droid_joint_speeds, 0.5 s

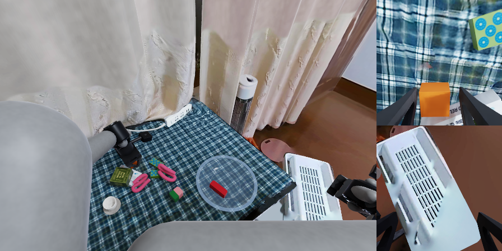R joints 34 -4 44 -141 23 71 11, 315 -445 107, 43 -45 -79, -72 -69 0, 89. L joints -23 39 -34 -79 -8 46 -50, 509 295 24, 7 -11 -99, -77 -64 1, 46. Torso joints 680. Base. Camera 65 60 681, 71 1 -71, 0 -100 -1

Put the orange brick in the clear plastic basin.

[0.00, 0.00, 0.00, 0.00, 0.00, 0.00, 0.00, 0.01, 0.00, 0.00, 0.01, 0.01, 0.00, -0.01, 0.01, 0.48, 0.000, 0.000, 0.000, 0.000]
